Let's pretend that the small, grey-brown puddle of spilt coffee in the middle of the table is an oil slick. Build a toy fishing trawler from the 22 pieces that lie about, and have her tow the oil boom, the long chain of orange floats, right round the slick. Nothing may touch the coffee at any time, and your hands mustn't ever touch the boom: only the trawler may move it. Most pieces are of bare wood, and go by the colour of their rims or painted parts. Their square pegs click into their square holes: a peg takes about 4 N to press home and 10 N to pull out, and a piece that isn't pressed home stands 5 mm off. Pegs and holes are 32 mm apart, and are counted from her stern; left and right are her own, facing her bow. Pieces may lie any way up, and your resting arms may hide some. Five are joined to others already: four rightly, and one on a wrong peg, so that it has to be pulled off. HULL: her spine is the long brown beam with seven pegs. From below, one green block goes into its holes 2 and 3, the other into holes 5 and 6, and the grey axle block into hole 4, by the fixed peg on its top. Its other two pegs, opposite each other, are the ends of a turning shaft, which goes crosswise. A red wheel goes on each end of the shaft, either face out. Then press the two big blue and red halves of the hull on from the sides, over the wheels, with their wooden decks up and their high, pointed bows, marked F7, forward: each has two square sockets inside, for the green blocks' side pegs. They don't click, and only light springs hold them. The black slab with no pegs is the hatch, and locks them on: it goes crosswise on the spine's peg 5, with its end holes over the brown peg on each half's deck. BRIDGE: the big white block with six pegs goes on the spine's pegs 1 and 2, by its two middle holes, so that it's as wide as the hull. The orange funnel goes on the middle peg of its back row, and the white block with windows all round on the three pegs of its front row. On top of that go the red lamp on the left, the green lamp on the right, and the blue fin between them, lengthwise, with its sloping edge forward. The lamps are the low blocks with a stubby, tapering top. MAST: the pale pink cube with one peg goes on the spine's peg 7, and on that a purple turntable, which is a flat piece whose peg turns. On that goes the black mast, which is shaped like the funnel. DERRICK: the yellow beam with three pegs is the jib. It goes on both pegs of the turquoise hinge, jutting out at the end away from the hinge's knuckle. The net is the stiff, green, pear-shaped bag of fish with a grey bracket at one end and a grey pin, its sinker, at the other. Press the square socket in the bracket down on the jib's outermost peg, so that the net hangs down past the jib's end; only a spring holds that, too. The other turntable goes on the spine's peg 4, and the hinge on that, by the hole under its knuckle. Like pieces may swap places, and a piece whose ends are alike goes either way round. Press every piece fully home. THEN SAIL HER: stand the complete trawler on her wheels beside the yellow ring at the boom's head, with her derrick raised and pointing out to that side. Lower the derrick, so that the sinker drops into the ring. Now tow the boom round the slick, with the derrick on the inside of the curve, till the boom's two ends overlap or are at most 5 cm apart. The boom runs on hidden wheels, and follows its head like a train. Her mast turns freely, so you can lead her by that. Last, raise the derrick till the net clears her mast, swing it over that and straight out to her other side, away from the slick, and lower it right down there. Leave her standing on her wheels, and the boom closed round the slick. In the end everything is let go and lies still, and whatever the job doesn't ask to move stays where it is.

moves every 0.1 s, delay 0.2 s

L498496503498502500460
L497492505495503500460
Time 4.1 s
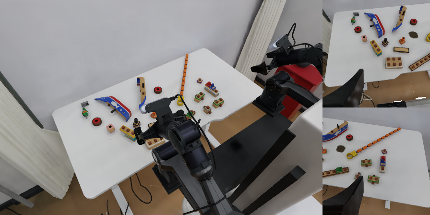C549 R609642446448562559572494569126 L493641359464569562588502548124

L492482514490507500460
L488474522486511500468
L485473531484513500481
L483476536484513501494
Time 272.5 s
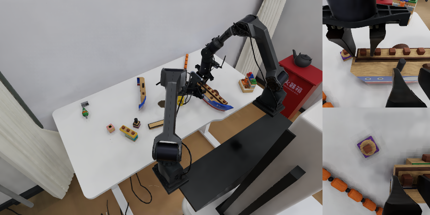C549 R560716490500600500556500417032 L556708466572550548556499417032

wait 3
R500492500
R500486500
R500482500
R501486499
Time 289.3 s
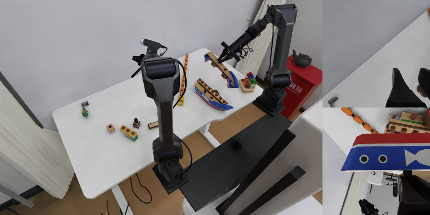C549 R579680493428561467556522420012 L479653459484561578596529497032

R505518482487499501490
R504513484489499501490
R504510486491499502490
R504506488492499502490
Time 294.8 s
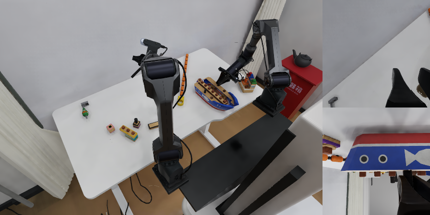C549 R582712482429551452556500417012 L479653459484561578596529497032

hold
R497500499
R495500497
R495500497
R495501496
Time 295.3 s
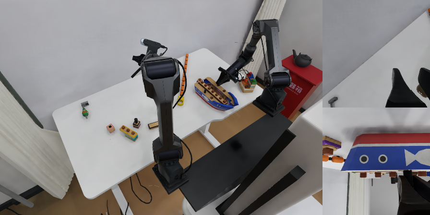C549 R581713483429552453555500417012 L479653459484561578596529497032

R494500496
R495500496
R497500496
R499500496
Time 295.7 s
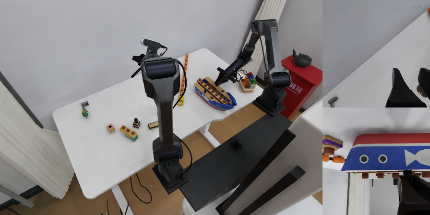C549 R579713483429552453556501417012 L479653459484561578596529497032

R500500496
R501499496
R500499497
hold
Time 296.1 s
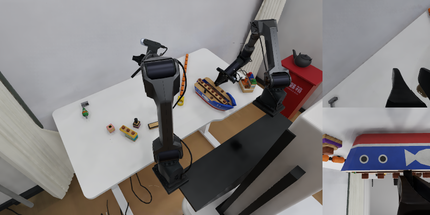C549 R579713482429552453556501417012 L479653459484561578596529497032

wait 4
R500500499
hold
hold
hold
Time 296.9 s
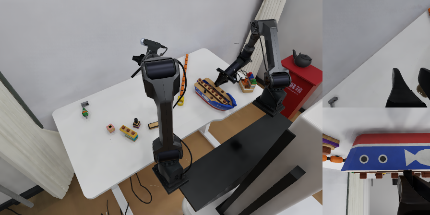C549 R579713481429552452556501417012 L479653459484561578596529497032

R499500500
R498500500
R498500499
R498500499
R498500498
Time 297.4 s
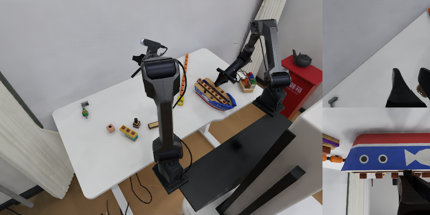C549 R579713481429552453556501417012 L479653459484561578596529497032

R497500498
R497500497
R495500497
R494500496
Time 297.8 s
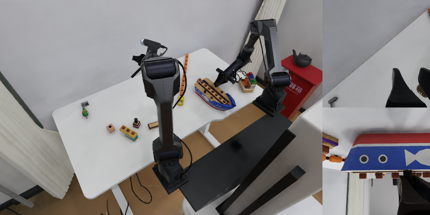C549 R578713481429552453556501417012 L479653459484561578596529497032

R496500498
R498499499
hold
hold
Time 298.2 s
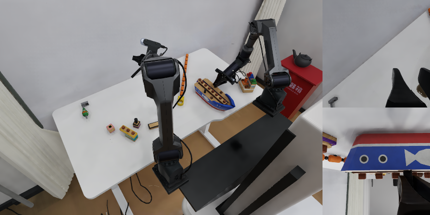C549 R577713480429552453556501417012 L479653459484561578596529497032

hold
R499499500499500501521
R499499500499500500521
R499499500499500500515
hold
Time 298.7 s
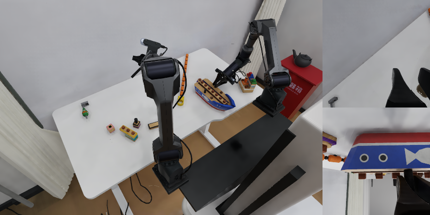C549 R577713480429552453556501417016 L479653459484561578596529497032

hold
hold
hold
hold
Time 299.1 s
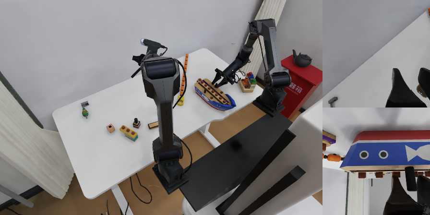C549 R576713480429552452556500417031 L479653459484561578596529497032

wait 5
R507496503500500500540
R514491507500500500540
R517481504503495497540
R518473499506489494540
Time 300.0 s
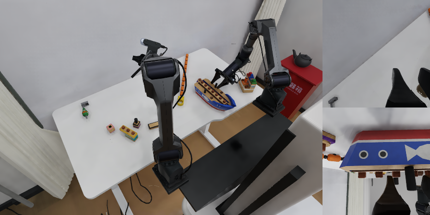C549 R577712480429551452556500417055 L479653459484561578596529497032

R514478491508484492540
R511488484509481490530
R508498479509479489514
R508504481511479489500
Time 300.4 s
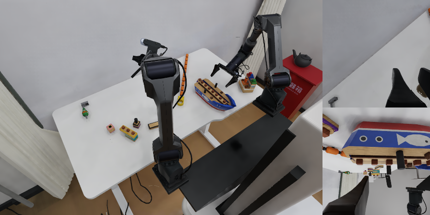C549 R581706481435557450562502422110 L479653459484561578596529497032

R508507485513479489500
R508508488515479490500
R508508491515479491500
R508508494516479492500
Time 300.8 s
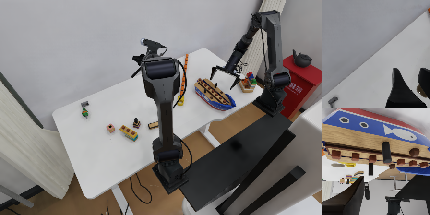C549 R583705472457569441582501442124 L479653459484561578596529497032

R507507497516479493500
R506507498516479494500
R504506501517479495500
R503505502517479496500
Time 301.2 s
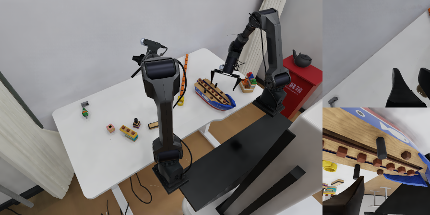C549 R585706469475579444592501461124 L479653459484561578596529497032

R502504504517479497500
R500503506517479498500
R498502507518479499500
R496500509518479500500
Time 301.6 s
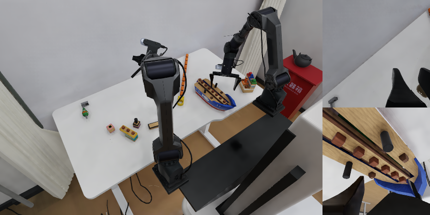C549 R586707468491587452599501484124 L479653459484561578596529497032

R493499509518479501500
R491498510518479502500
R489498510517478503500
R487498510517478503500
